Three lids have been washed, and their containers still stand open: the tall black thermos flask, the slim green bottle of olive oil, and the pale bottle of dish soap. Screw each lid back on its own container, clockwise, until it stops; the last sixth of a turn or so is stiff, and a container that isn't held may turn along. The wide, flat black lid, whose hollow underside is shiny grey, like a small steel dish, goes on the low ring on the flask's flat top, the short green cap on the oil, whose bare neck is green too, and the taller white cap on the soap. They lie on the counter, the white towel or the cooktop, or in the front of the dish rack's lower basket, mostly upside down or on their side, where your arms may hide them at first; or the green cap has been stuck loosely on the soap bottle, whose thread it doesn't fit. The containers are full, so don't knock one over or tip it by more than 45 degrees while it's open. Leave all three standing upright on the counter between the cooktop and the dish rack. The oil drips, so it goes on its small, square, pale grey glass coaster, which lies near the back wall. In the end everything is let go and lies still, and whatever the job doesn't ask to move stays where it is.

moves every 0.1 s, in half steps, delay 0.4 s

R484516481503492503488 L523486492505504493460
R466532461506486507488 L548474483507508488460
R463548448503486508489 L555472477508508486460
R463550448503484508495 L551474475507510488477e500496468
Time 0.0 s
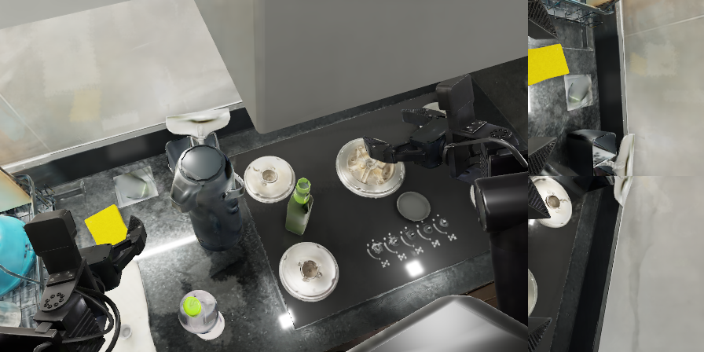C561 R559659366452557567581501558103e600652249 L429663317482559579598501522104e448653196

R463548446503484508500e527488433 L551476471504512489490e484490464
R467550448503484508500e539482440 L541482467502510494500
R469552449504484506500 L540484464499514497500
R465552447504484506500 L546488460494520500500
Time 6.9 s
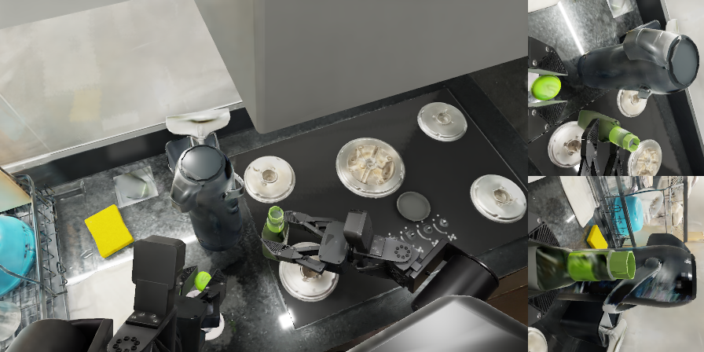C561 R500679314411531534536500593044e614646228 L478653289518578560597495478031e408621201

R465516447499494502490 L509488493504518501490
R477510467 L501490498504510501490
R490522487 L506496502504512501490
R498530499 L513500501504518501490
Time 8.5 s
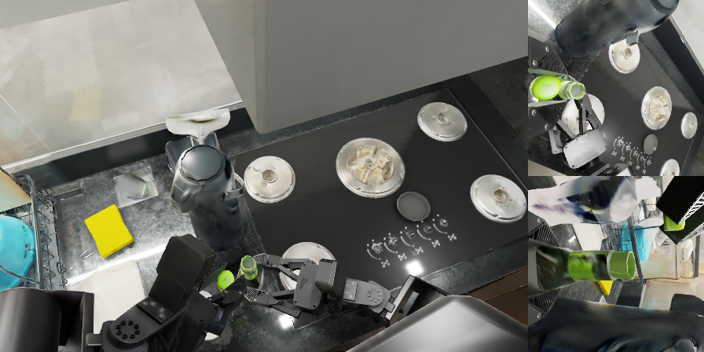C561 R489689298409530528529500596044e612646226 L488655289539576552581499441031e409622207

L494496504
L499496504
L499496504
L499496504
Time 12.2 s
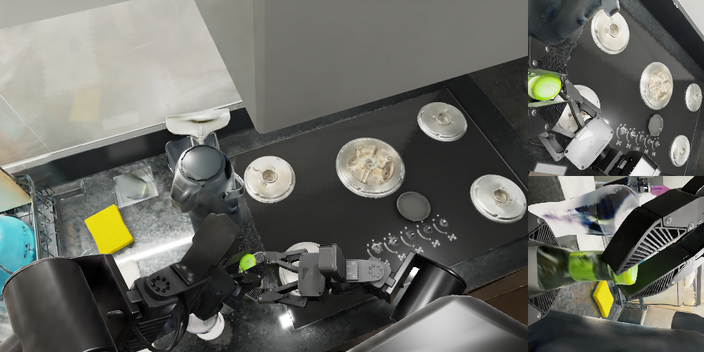C561 R489689296405530503503501600043e613647239 L497665297551575541563499423031e409619217

R498500499502462501490 L499498497500532500490
R498500499503462499490 L498498499502532501490
R497500501503462499490 L498498499502532501490
R498500499502462501490 L499498497499532502490
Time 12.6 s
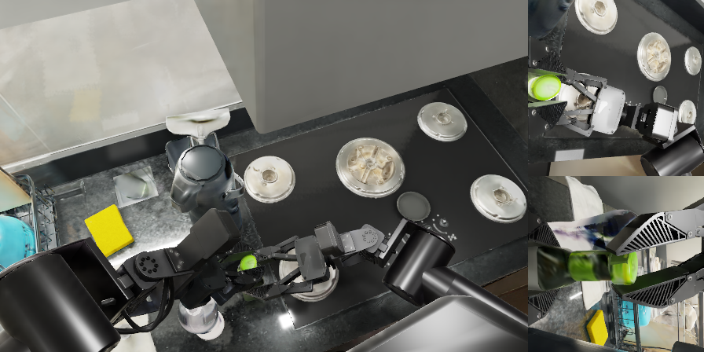C561 R490689294408530476475501597043e609648253 L497665296560575528543500410031e406613219

R499500497502462501490 L501498498499532502490
R499500497503462499490 L503498497500532500490
R499500497503460499490 L503498497500534500490
R500500496503460499490 L504498495500534500490
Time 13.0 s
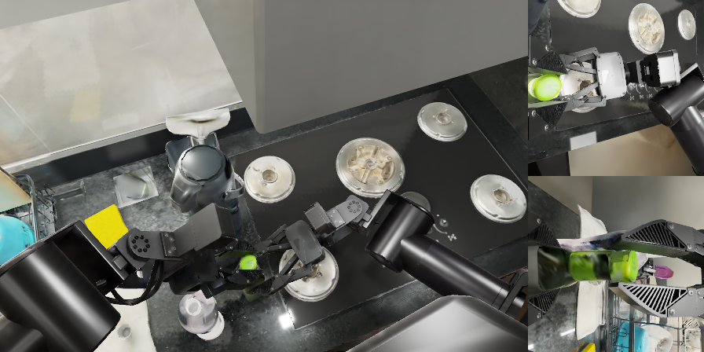C561 R490689294418530451449500586044e601648266 L497665296564575513520500402032e405610221

R498500499503476499490 L505498498501520498490
R496500500502492501490 L507498499499506497490
R497500497 L509498495
R498502495 L507498494
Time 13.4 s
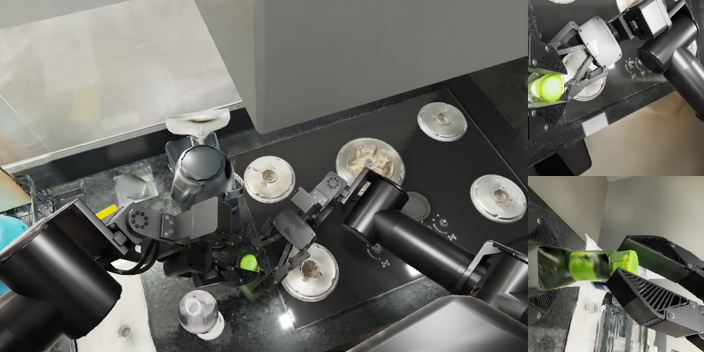C561 R491689293434530431427501569044e590646276 L496665295565576498497500400032e406609226

R498502495 L507498492
R498502495 L507498494
R497502497 L507498494
R497502497 L507498494
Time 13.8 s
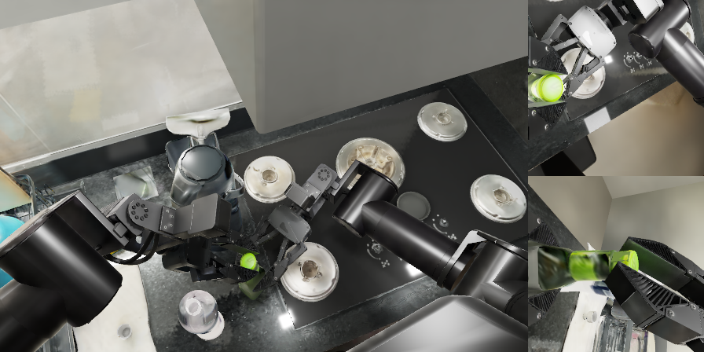C561 R491689293436530429426501567044e586645280 L496665296565576497495501400031e407609227

R497502497 L507498494
R497502497 L507498494
R497502497 L507498494
R497502497 L507498494
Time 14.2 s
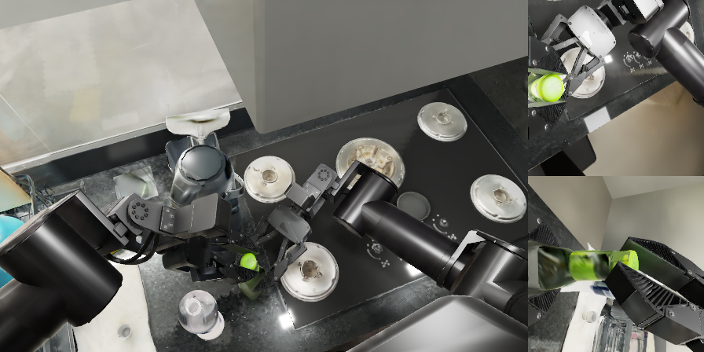C561 R491689293436530429425500567044e586645280 L496665296565576497495500400031e407609227

R497502497 L507498494
R497502497503500499540 L503498497
R497502497503500499540 L501498498
R517494517502498501538 L500490500
R536482540501498503520e513478533 L494484509
R527484539501502503506e517476533 L494484510
R530490538 L491474512
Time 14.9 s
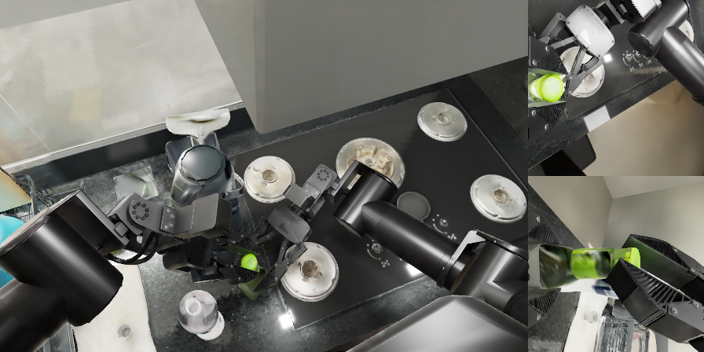C561 R491690293436531429426502567065e586644281 L498665294566575495493499400031e407609228

R537488543 L487462512
R527488539 L488468513504496501490
R536496529511500494510 L472474517504488501490
R553502523516500487510e564472517 L455472516504484501490
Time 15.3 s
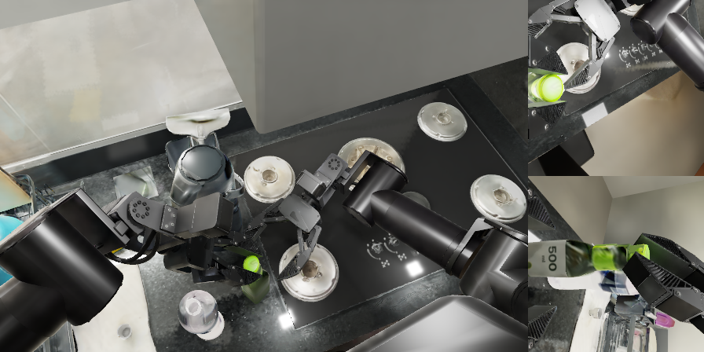C561 R498688300437530429426501567084e589642284 L498662294566575494493498400031e406608228

R563506525519502484508e575466517 L444468521505482504490
R566508522520500482500 L442472522503478503490
R565506522519500484500 L437476522504476501490
R563508521517500483500 L433478523504478501490
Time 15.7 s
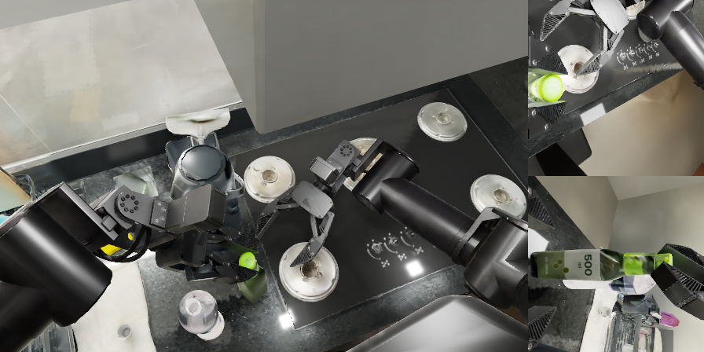C561 R507688307437537432427501568091e593638287 L494656295567575497498499400031e405605225

R563506521517500483500 L431486522501476503490
R562504523517500483500 L429492526501474503490
R562506523517502483500 L430494524504474501490
R562506523519502484500e549462500 L429494526502474501490
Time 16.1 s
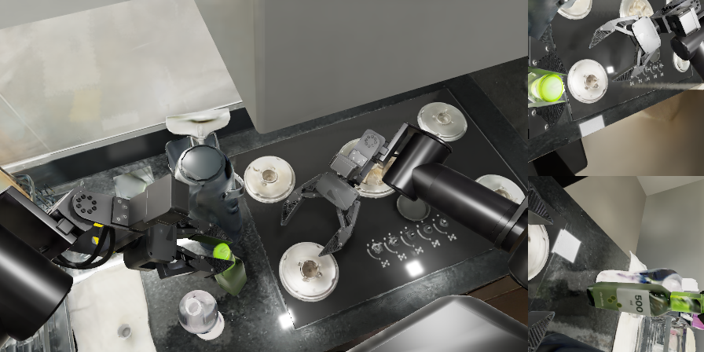C561 R521691313443554438428503569094e607632289 L483651297566575507511499401031e401601218

R565506522517500483500e546460499 L429496527501474503490
R563506521517500483500 L431498528501474503490
R559506524517500483500 L433498532501476503490
R563508521517500483500 L434498540501476503490
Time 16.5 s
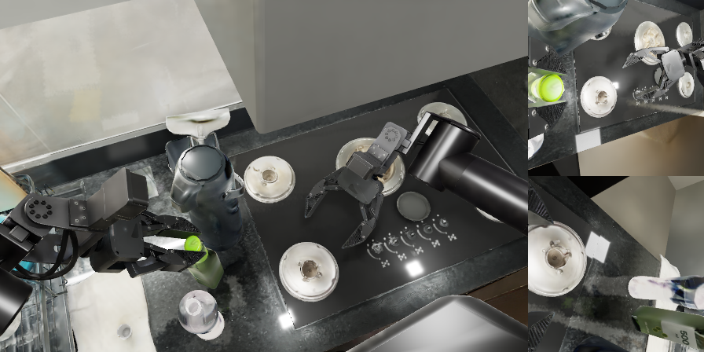C561 R534693318449568448430503571094e616626288 L472650300564575517527499404031e399598212

R560506522517502483500 L439496545504476501490
R561506520517500483500 L443496550504476501490e502512505
R560506522517500483500 L444500553501476503490e505516515
R560506522517500483500 L452500556502476501490
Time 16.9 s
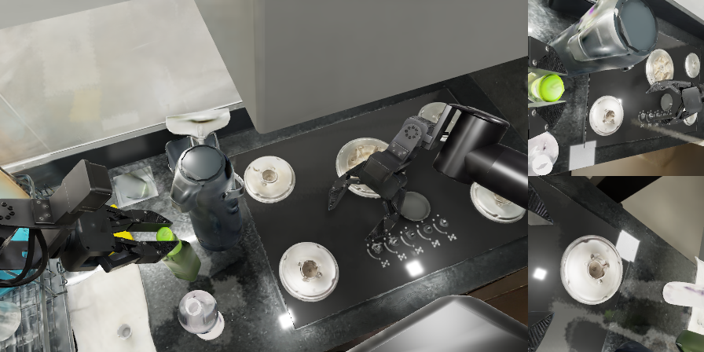C561 R548695324458580457432503573094e625618287 L460650306560575527542498409031e399596209

R561506520517500483500 L454500561502478501490
R561506520517502483500 L454498568502478501490
R559506519517502485500 L456496571504478501490
R559506519515500484500 L456494571504478501490
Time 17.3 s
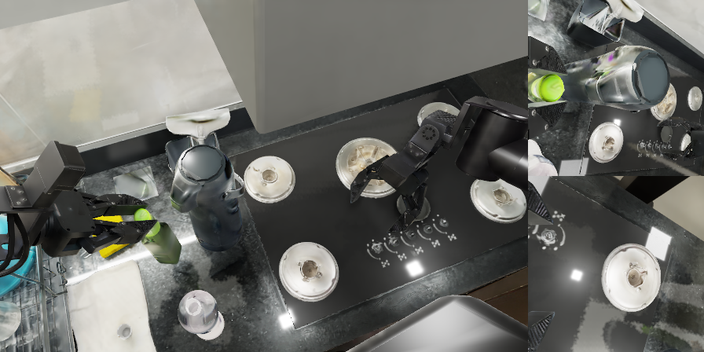C561 R562697330469590469433503574094e631612285 L450651315555575536556499417031e399598211

R563508521516500483500 L455494570502478501490
R558508521517500483500 L455494568504478501490
R560510518516500483500 L456492571503478503490
R560510518516500483500 L455494570501478503490
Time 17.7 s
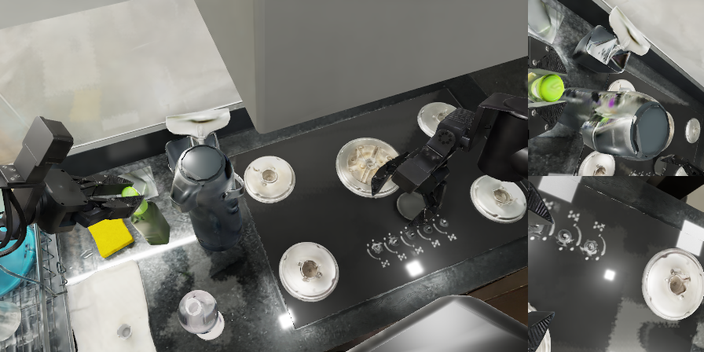C561 R576699335480596481435502576094e636606283 L443652328549576543567499426031e401601218

R557508519516500483500 L457492569504478501490
R530504506507500492500 L457494569504478501490
R502502494 L455494570502478501490
R491500494 L455492568502478501490
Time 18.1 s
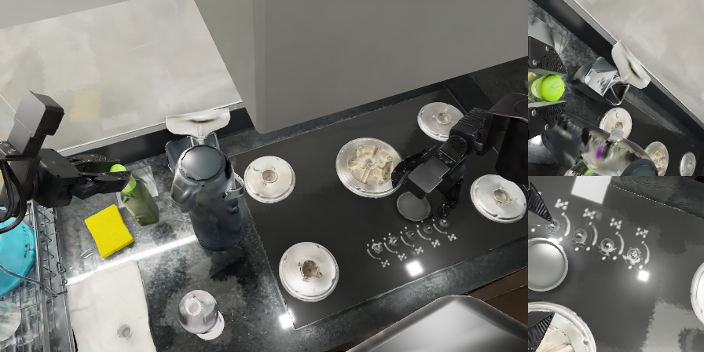C561 R590701341493600494437500578094e639602281 L435653341542576550577499437031e405602227

R491500494 L459498565502478501490
R491500494 L462504558502480501490
R493500497 L470502542502486501490
R496500499 L479510526504492501490
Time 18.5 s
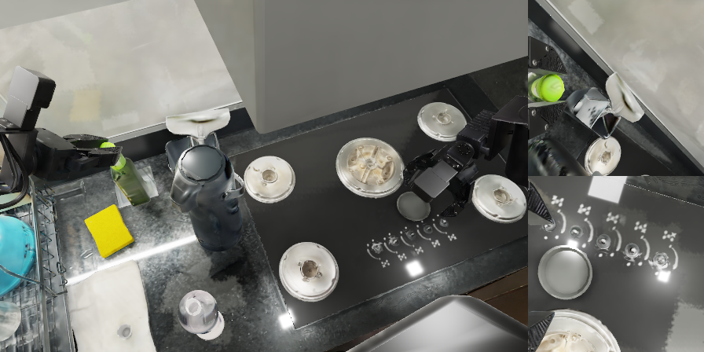C561 R595702342498600498438500578094e640600280 L428654353534576555586499448031e409603236

L482518519504494501490e513518510
L483526510e512518507
L491522505
L490516503
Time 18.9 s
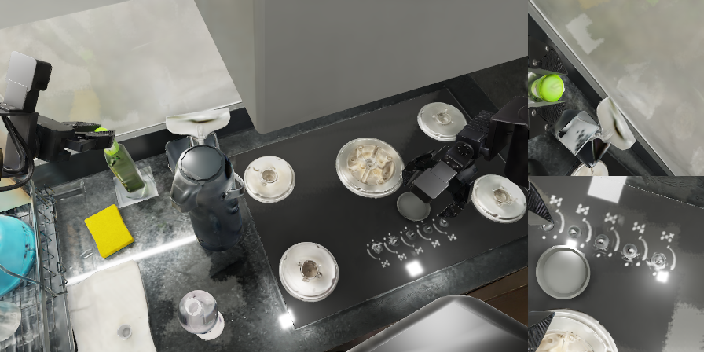C561 R594702342497600498437500578094e640600280 L424656362529575559590499456031e413604243

L488514502
L488514502
L488512502
L488512502
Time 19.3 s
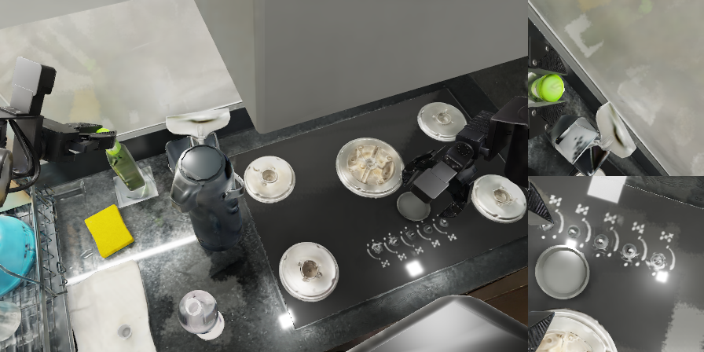C561 R594702342497600498437500578094e640600280 L423661363529575559590499457031e415607244

L488512502
L488506502
L487502501
L487502499
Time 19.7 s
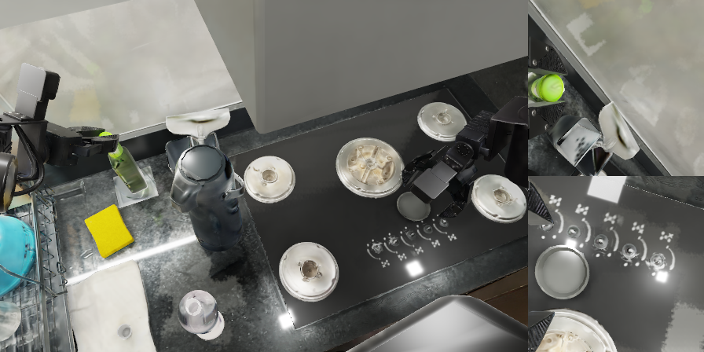C561 R594702342497600498437500578094e640600280 L423663363529575559590499457031e415608244

L487502499
L487502499
L487502499
L487502499
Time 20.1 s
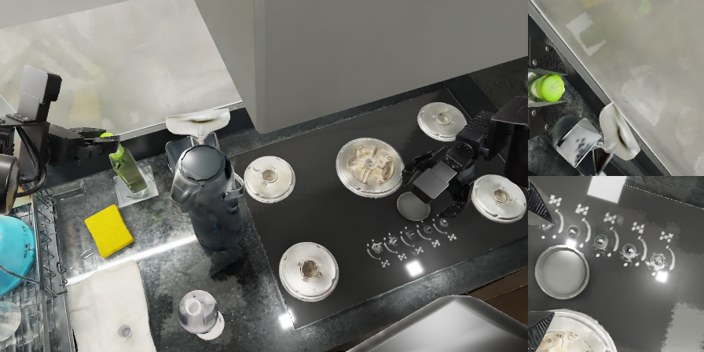C561 R594702342497600498437500578094e640600280 L423664363529575560590499457031e415608244

L492502499
L494502500
hold
hold
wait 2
